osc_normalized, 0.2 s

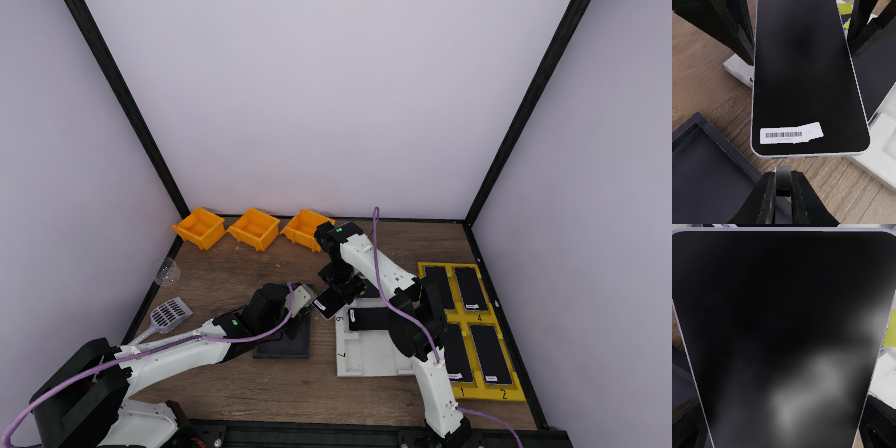R 353 -62 104, -2 0 -100, -71 -70 1, 76. L 289 28 117, 54 -58 -61, -74 -68 -1, 7. Camera -83 -48 859, 69 0 -73, 2 -100 1

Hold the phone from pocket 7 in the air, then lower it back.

[-0.005, 0.001, 0.001, -0.001, 0.003, 0.006, 0.20, -0.003, 0.003, -0.004, -0.001, 0.006, 0.001, 0.92]
